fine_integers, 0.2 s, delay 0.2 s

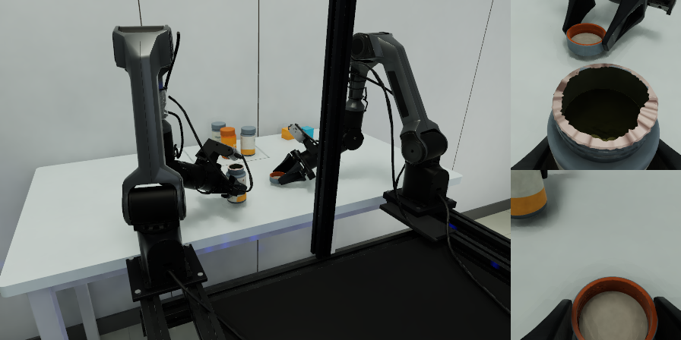R 272 -81 24, 22 85 -48, 97 -24 3, 49. L 217 80 50, 24 -85 -48, -96 -27 1, 50. Camera -546 377 446, 83 -39 -40, -42 -91 0
27186,-8062,2417,-17786,-14147,-10860,4949,21692,7985,4966,18161,-13628,10704,5024

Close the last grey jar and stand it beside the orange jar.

27613,-8300,7787,-16382,-16556,-13213,4237,22835,5508,11262,17351,-13057,10634,4407
